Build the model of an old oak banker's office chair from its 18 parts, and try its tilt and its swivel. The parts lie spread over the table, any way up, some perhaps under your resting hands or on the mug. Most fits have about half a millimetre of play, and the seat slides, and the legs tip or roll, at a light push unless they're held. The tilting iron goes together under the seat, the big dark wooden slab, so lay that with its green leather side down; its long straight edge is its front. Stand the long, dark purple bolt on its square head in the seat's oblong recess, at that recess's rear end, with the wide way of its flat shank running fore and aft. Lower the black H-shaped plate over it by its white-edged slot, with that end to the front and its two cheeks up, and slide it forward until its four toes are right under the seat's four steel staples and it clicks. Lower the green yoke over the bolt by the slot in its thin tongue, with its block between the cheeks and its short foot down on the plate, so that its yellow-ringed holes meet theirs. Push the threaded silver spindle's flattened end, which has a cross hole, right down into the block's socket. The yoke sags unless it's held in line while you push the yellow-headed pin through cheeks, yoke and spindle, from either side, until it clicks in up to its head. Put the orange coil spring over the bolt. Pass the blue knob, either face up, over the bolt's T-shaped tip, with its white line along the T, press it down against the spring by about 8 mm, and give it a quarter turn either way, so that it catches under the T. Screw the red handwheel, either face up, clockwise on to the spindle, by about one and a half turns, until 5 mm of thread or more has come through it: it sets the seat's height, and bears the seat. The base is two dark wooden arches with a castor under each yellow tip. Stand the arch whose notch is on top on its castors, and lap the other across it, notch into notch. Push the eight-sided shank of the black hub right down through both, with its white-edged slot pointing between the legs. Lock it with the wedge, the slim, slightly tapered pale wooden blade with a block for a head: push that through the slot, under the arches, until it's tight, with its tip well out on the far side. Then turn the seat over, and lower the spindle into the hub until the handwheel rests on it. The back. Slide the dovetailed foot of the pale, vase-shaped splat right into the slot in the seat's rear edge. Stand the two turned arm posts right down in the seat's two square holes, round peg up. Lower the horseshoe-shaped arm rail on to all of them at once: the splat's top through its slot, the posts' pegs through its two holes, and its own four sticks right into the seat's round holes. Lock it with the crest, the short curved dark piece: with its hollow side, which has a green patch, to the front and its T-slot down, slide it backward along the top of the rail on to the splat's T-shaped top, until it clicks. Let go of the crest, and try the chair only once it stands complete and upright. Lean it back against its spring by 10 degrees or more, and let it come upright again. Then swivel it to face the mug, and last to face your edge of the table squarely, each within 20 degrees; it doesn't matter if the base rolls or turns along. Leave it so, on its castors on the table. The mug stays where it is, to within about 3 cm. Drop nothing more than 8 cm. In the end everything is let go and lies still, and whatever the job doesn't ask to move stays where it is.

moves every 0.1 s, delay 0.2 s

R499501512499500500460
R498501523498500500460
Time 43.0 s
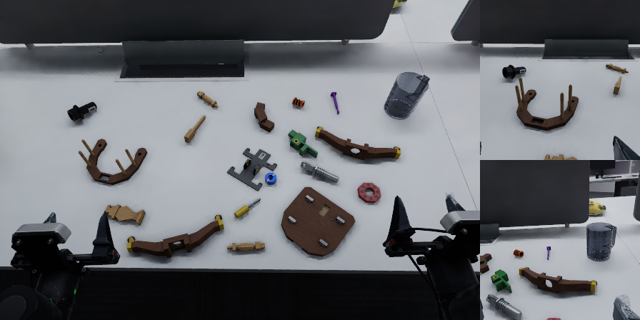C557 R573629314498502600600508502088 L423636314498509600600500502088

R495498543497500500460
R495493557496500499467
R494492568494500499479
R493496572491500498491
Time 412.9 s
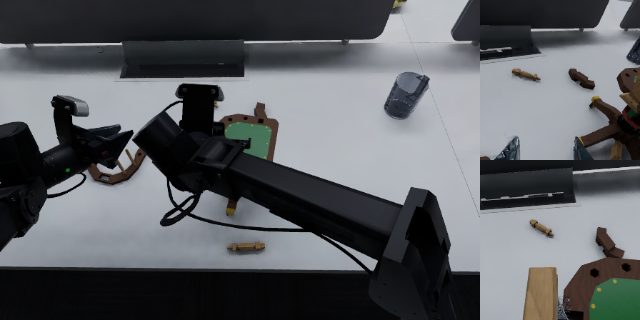C557 R480626354505550587599506491008 L441626352561527575579472446035

R496497499
R496497499
R495497499
R495497499
R497497499500500502493
R498497498500501501493
R499497498500502501493
R499499499501503500493
R499499499501503500493
R499499500501503500493
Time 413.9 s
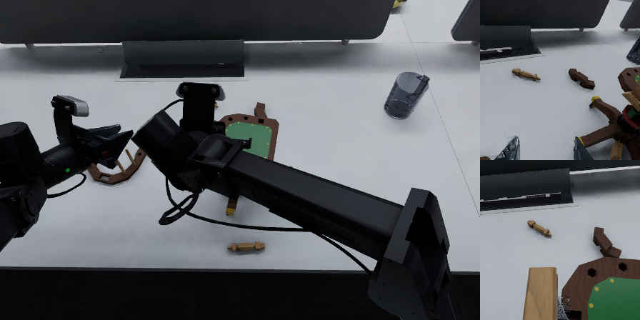C557 R481625354507550586599506489008 L441626352561527575579472446035

R498498500500503501493
R498499500500504501493
R498499499501504501493
R499499499501504501493
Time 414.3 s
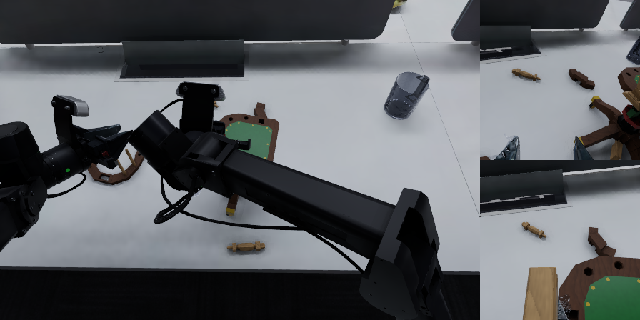C557 R481625354511550586599505485008 L441626352561527575579472446035

R499499499501503501493
R500499499500503501493
hold
R498499499
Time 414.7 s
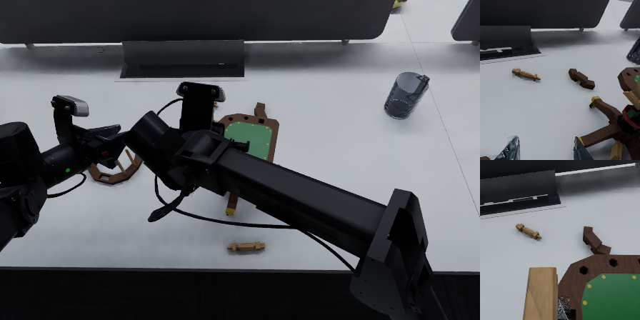C557 R482625354515549586598505480008 L441626352561527575579472446035

R498499499
R497499500
R497499500
R497499500
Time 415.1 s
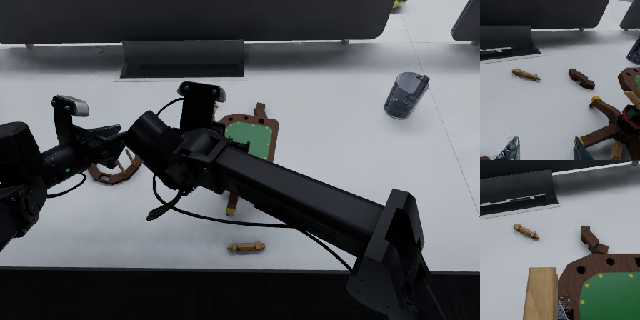C557 R482625354516550585597505478008 L441626352561527575579472446035

R497499500
R497499500
R497499500
R497499499
R498499499
R498499500
R498499500
hold
R501499499
R503499499
R504500499501500502493
R505498498
R506498499
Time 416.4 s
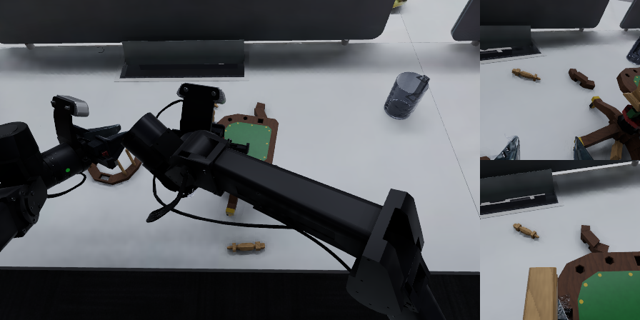C557 R482626354516549586597505478008 L441626352561527575579472446035

R507498499
R505499500
R503499500
hold
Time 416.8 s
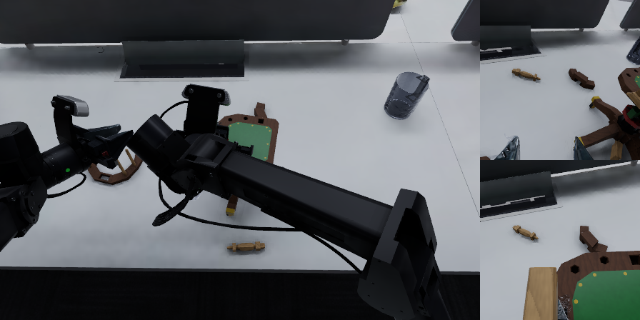C557 R484625353516548586597507478008 L441626352561527575579472446035

hold
hold
hold
hold
hold
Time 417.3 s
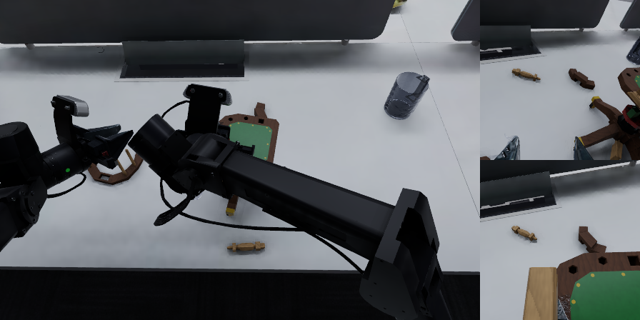C557 R484625353516548586597507478008 L441626352561527575579472446035

hold
hold
R499500500500499501524
R499500500500499501524
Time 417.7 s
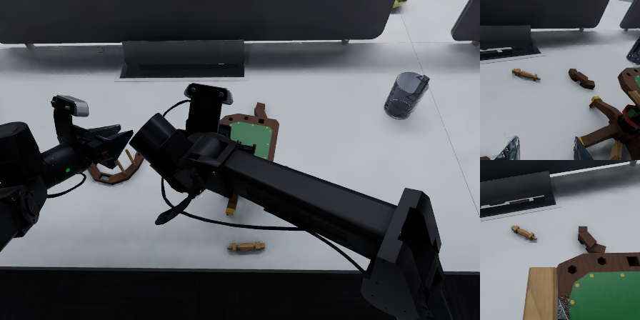C557 R484625353516549586597507478008 L441626352561527575579472446035

R499500500500500501518
hold
hold
hold
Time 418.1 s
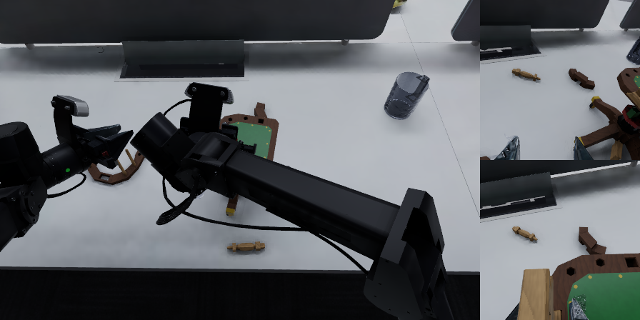C557 R484625353515549586597508479030 L441626352561527575579472446035

hold
R497497493
R496494486
R495490479
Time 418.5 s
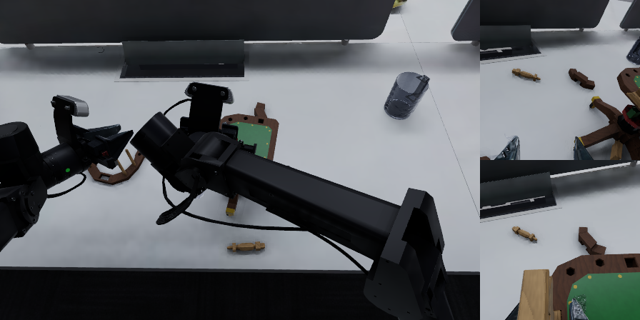C557 R485624353515549586597508478030 L441626352561527575579472446035

R496487476
R502480476 L506505494499501501500
R506477476 L512510488499502502500
R523482482497499497500 L522521478498507506500
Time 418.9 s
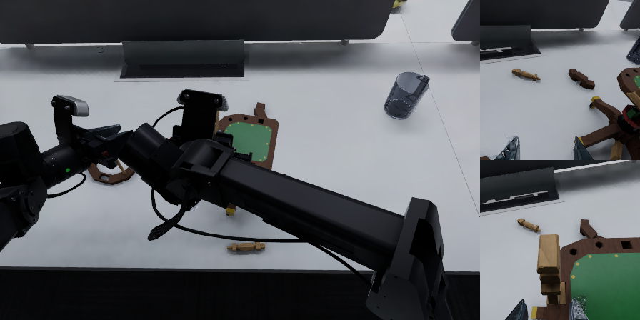C557 R482622345514550585598508480030 L441626352561527575579472446035

R538489488493497494500 L527530471497510509500
R552505498479489490500 L534536463497517514500
R559518504468482486500 L537540460496523518500
R560529507465474488500 L538543457497529521500
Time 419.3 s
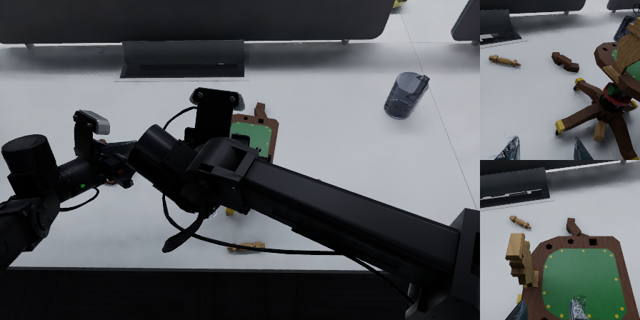C557 R492615339513555582598503482030 L450633344566533567575477438035

R557534506467470492500 L538543455498533522500
R548533505474470499500 L538542455499535521500
R542530505480472503500 L538542455500536521500
R532525504488477505500 L534539458501532517500
